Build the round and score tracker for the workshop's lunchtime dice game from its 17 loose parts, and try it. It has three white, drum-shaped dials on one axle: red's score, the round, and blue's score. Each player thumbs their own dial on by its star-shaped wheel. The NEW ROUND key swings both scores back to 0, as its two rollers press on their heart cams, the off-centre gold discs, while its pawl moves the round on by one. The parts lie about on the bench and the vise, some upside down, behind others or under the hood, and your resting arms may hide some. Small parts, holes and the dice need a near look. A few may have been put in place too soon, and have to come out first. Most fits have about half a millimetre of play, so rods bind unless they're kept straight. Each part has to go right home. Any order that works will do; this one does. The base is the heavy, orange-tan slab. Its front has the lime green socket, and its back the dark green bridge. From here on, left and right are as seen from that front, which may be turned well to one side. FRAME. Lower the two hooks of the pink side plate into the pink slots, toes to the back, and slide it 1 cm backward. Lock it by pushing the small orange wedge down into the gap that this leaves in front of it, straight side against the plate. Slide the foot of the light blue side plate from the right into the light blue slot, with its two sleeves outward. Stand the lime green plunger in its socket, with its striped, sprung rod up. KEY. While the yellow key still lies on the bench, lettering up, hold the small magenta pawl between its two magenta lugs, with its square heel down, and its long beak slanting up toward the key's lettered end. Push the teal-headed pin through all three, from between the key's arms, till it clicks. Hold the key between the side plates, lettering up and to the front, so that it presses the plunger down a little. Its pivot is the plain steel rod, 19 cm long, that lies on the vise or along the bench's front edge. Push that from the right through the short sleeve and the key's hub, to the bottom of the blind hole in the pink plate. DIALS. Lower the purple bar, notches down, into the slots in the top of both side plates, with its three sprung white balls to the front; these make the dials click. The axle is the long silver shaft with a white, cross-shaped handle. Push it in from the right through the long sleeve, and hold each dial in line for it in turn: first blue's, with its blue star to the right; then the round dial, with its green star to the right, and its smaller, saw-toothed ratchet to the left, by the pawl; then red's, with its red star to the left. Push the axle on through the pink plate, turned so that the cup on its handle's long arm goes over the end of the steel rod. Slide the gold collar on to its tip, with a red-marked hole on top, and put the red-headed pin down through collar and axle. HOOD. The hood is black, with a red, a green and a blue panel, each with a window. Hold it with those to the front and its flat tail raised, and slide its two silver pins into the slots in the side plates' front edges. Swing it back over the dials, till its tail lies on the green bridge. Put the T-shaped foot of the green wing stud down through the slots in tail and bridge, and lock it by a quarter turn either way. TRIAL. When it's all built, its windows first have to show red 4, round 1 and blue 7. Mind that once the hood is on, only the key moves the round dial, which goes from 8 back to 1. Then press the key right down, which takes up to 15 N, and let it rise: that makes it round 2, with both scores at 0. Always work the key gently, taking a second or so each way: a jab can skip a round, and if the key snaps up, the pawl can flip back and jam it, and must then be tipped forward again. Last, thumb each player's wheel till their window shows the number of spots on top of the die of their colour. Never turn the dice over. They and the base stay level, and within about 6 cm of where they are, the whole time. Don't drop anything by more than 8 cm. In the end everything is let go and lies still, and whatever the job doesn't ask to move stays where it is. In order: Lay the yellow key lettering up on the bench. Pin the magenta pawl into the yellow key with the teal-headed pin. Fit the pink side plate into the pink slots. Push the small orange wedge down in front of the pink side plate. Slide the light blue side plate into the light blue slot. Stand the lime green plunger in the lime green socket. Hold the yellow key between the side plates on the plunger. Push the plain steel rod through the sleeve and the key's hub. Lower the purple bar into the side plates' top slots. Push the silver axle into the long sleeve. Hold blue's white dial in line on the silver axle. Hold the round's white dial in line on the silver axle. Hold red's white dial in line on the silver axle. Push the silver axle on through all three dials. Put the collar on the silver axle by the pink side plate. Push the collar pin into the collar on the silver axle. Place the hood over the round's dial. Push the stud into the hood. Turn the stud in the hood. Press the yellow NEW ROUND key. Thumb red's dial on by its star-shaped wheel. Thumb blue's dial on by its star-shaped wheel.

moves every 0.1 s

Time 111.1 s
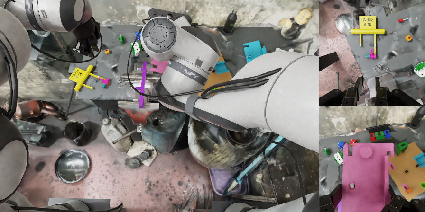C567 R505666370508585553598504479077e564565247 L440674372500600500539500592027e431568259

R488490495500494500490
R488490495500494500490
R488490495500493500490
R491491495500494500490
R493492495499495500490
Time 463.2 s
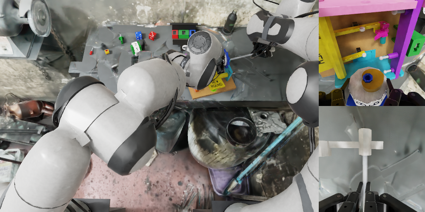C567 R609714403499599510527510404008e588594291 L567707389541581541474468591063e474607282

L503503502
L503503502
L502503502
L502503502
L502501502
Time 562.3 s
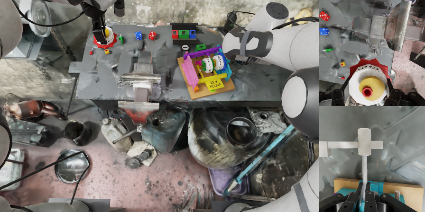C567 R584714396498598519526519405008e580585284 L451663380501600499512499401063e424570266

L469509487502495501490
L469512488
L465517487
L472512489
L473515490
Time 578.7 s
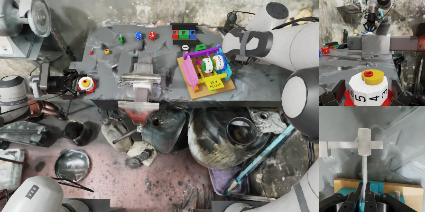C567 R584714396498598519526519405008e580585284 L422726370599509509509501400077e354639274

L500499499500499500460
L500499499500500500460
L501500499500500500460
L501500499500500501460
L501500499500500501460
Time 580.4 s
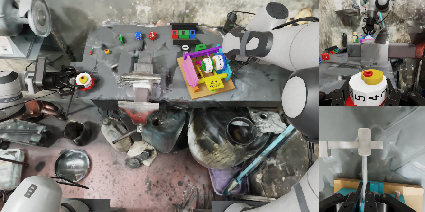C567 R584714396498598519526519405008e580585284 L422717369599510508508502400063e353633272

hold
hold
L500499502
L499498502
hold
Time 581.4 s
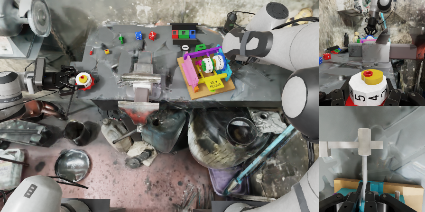C567 R584714396498598519526519405008e580585284 L422717369599509509509500400063e353632271

hold
hold
hold
hold
hold
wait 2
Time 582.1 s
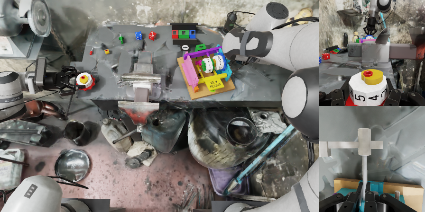C567 R584714396498598519526519405008e580585284 L422717369599509509509500400063e353632272

L498500501
R500500500503500501492
R500499500506500502492
R500499500511500503492
R500499500515500503492
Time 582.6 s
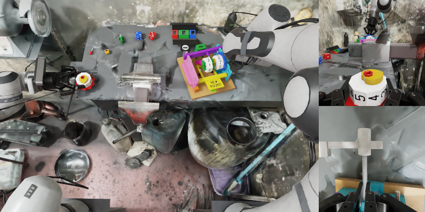C567 R584714396495597523526524406008e581585284 L422717370599510509509501400063e353632272

R501499499517500503492
R502499496518501503492
R502498495518501504492
R502498495518501504492
R502498495518501503492
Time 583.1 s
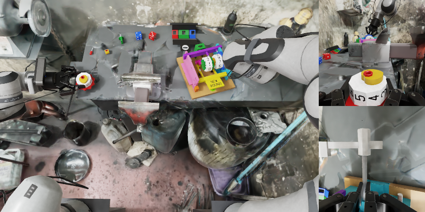C567 R584714397489590543523544413008e589585282 L422717370599510509509501400063e353632272

R503498495518501503492
R503498495517500502492
R503498495516500502492
R503498495511500501492
R503498495508500500492
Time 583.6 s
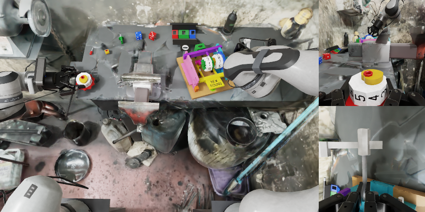C567 R584714397486581557520559422008e603589282 L422717370599510509509501400063e353632272

R502498495505500499492
R502498495503499498492
R502498495503499498492
R502498495503499498492
R502498495
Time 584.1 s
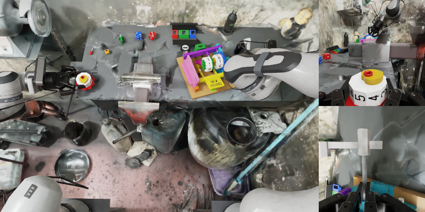C567 R584714397486579560521562424008e606590282 L422717370599510509509501400063e353632272

R502499495
R502499496
R501499498499501500540
R500500500499500500540
R501494495499500500540
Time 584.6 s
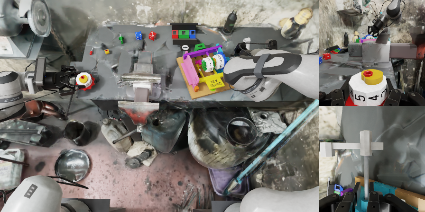C567 R584712398486577562522563426024e607590281 L422717370599510509509501400063e353632272

R500492489498500501540
R500495488497500501540
R499499487496500501533
R497504488496500501524
R495506489496499501514
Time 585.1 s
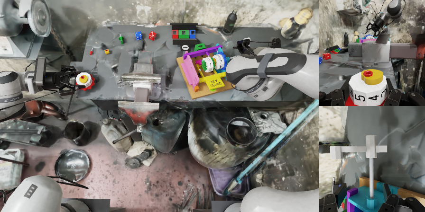C567 R586709397487576563521564427070e607589279 L422717370599510509509501400063e353632272

R495508489496499501505
R496508490496499501500
R497507492496500501500
R498504494497500501500
R500502497
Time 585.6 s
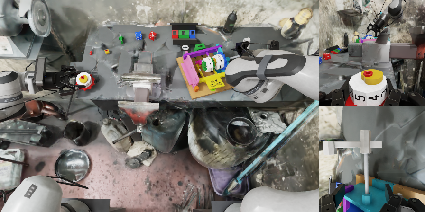C567 R584710395485578561521563425072e607588279 L422717370599510509509501400063e353632272

R501501498
hold
hold
hold
hold
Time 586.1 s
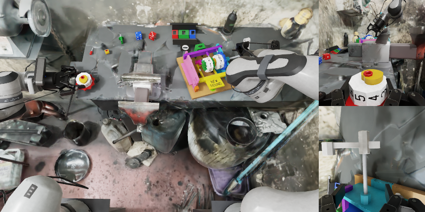C567 R585710394486578560521562424072e606588279 L422717369599509509509501400063e353632272

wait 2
R502499506495499499500
R504498510490499498500
R506495517487498496500
R505490524486499496500
R504487526486499496500
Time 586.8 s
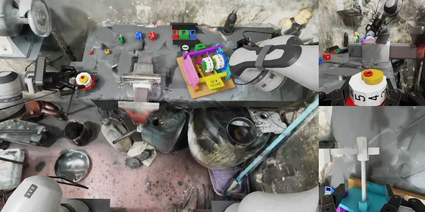C567 R587711397488587548525549417072e597584280 L422717369599509509509501400063e353632272

R504489526486499497500
R507493525487500497500
R510497524487500496500
R514502523487499496500
R515505523488499497500
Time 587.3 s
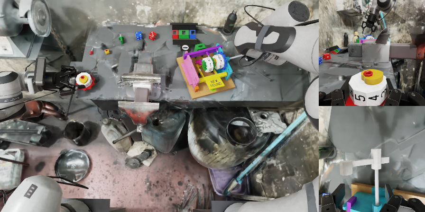C567 R592704403492595532526532409072e587583281 L422717369599509509509501400063e353632272

R516509523490499498500
R517514524491499498500
R518518522494498499500
R518519522497498500500
R513518510497498500500
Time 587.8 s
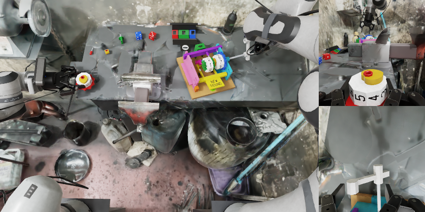C567 R600703406495597523526524406072e588586284 L422717369599509509509501400063e353632272

R509516499497497500500
R506512488497497500500
R504508482497496500500
R505506474496496500500
R505505467496496500500
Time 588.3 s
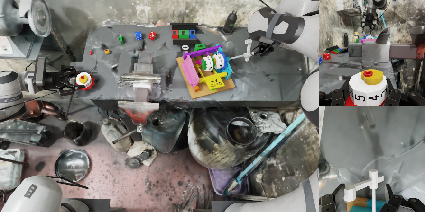C567 R604702403496598521525521405072e588585283 L422717369599509509509501400063e353632272

R505509461495496500500
R507514457495495500500
R507522456495495500500
R506528456496495500500
R504537460496495500500
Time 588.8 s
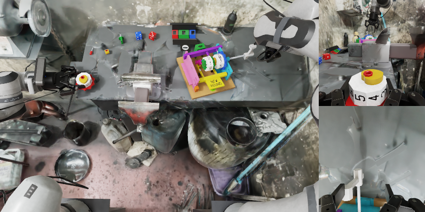C567 R607700393498598518524518405073e588580277 L422717369599509509509501400063e353632272

R503546464497495501500
R500552471498495501500
R498555478498495501500
R495555484498495501500
R493556489498495502500
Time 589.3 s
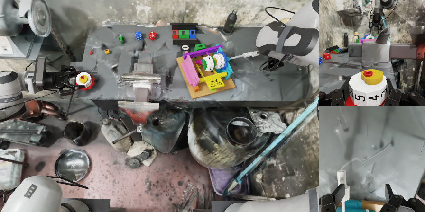C567 R610704385499598517524517405073e589578274 L422717369599509509509501400063e353632272

R492556494499495502500
R491557497499495502500
R490558499499495502500
R489560500498495502500
R489562501498495502500
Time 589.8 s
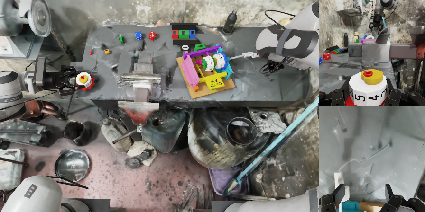C567 R610705384499598518525518405073e589578274 L422717369599509509509501400063e353632272

R489564501498495502500
R489564501498495503500
R489564501498495503500
R489564501498495503500
R488563502498495503500
R488563502498495503500
R488563502498495503500
R488563502498495503500
R488563502498496503500
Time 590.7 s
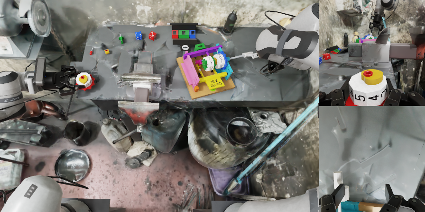C567 R611705384499598518525518405073e589578274 L422717369599509509509501400063e353632272

R488563502498496503500
R488562503498496503500
R487561504498496503500
R486552509500495502500
R485537515502495502500
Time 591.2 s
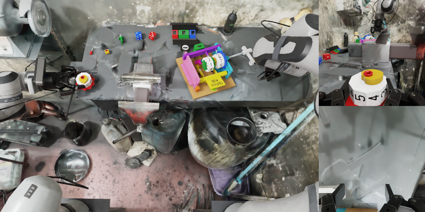C567 R611716380498599513524513404072e590581278 L422717369599509509509501400063e353632272

R486523518503495501500
R490514518503495501500
R494511513502496501500
R499509507502498501500
R501506503
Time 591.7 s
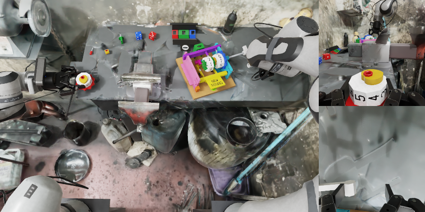C567 R607720385497599516528516406072e591585282 L422717369599509509509501400063e353632272

R501503500
R501500498
R501498498
R500498498
R499498498
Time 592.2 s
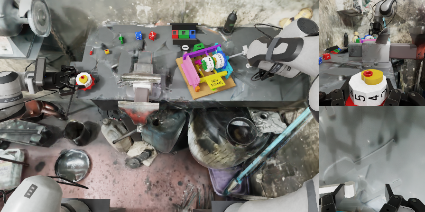C567 R608721385496599516528517406072e591585283 L422717370599509509509501400063e353632272

R499498498
R499498498
R499498498
R500498498
R500488499500500500495
R500478501500500500495
R499469503500500500491
R497465504499500500495
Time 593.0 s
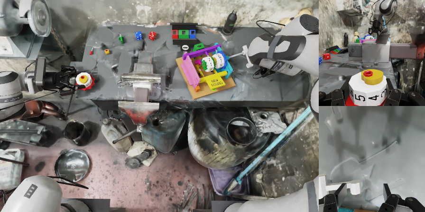C567 R608716387497598519528519406064e591584281 L422717370599509509509501400063e353632272

R496467508497499500490
R495470513497499501495
R496478521496498500491
R496485526496498500500
R497494520496498499500
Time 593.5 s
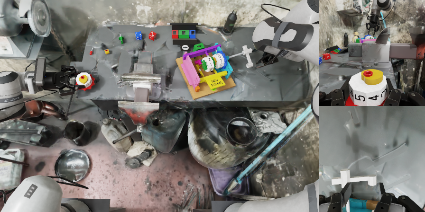C567 R607705393495598519530519407052e590582279 L422717370599509509509501400063e353632272

R498501522496498499495
R500506521495498499495
R501507522495498498500
R502507517496498498500
R502508515496499498495
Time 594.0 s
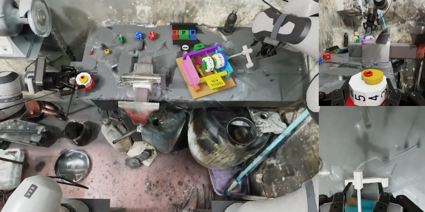C567 R605704400494598518532519407047e590585283 L422717370599509509509501400063e353632272

R502509513496499498495
R502509512496499498500
R502508512496499498500
R502508511496499497500
R502508511496499497500
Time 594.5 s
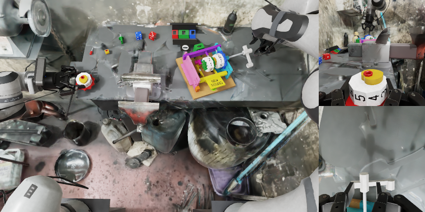C567 R605705404494598518533519408042e591588286 L422717370599509509509501400063e353632272

R502508510496499497500
R502508507496499498500
R503508504496500498500
R503507501496500498500
R503506500496500497500
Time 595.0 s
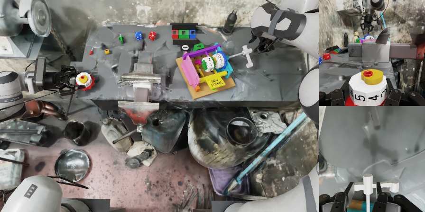C567 R605705406494598518534519408042e591590287 L422717370599509509509501400063e353632272

R503506500496500497500
R503506500496500497500
R503505500497501498500
R503504501
R502502501
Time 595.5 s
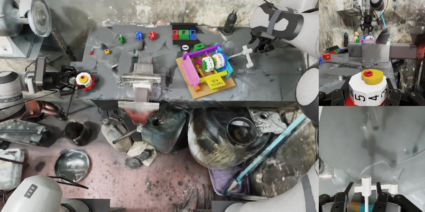C567 R606707406496599514535515407042e590591289 L422717370599509509509501400063e353632272

hold
hold
hold
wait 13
R500505499499499500500
R500510500498499500500
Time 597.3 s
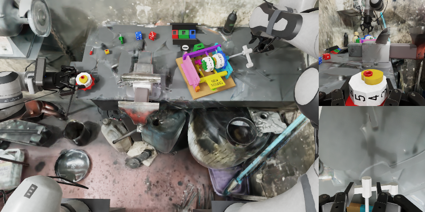C567 R606707406496599514534514407042e590592289 L422717370599509509509501400063e353632272

R500515502497499500500
R500518504497498500500
R500516507497498500500
R500515509
R501514510
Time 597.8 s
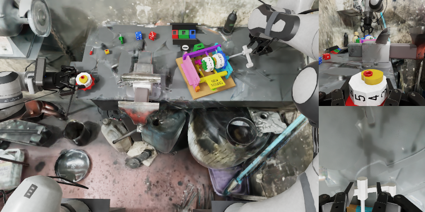C567 R605711405495599510535511407042e591594291 L422717370599509509509501400063e353632272

R501513509
R501513509
R501513509
R501513509
R501511509
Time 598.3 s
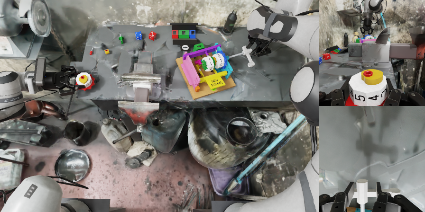C567 R605714406495599509535511407042e591596292 L422717370599509509509501400063e353632272

R500509508
R500508508
R500508508
R500508508
R500508508
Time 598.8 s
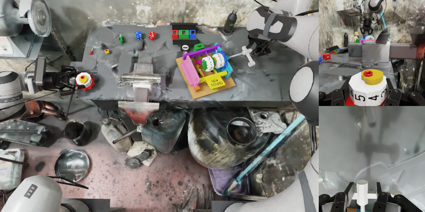C567 R605714406495599509535510407042e591597293 L422717370599509509509501400063e353632272

R500507507
R500505505
R500502504
R501499503
R501497502
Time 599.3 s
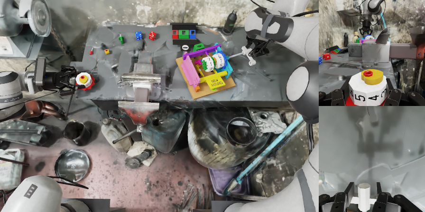C567 R605717408495599509535510407042e591599294 L422717370599509509509501400063e353632272

R502497500
R502498499
R501498499
R501498499
R500498499
R500498498
R500499498
R500499498
R500499498
R500499498
R500499498
R499499498
R499499498
R499499497
R499500497
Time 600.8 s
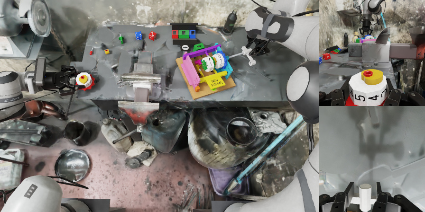C567 R605716408496599510536511407042e591598294 L422717370599509509509501400063e353632272

R499500497
R499500498
hold
hold
hold
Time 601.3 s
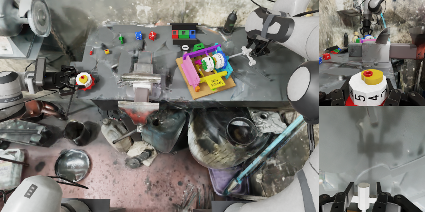C567 R605716407496599510536511407042e591598294 L422717369599509509509501400063e353632272

hold
R500500501500501501460
R500500501500501501460
R500500501500501501461
R499500501500500501471
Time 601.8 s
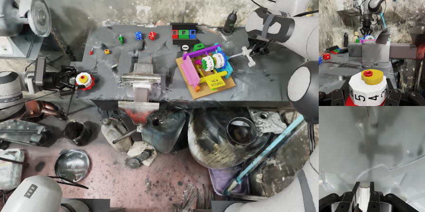C567 R606716407496599510536511407021e591598293 L422717369599509509509501400063e353632272

R498500500500500501479
R498500500500500501479
R499500500500500501479
hold
hold
hold
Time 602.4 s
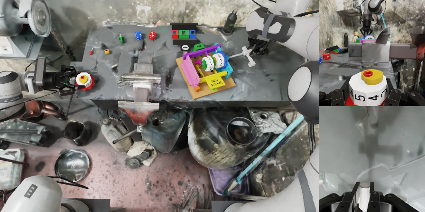C567 R606716407495599510535511407021e591598293 L422717369599509509509501400063e353632272

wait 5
R499500500503500501490
R499499500506500502490
R499499500509501503490
R500498499510501503490
R500497499511501504490
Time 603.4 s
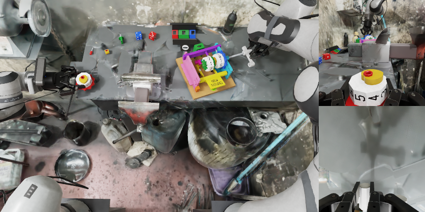C567 R606716408492598518535519408021e593596292 L422717369599509509509501400063e353632272

R500496498511501504490
R501496498511501504490
R501495498511501503490
R501495498511501503490
R501494497511501503490
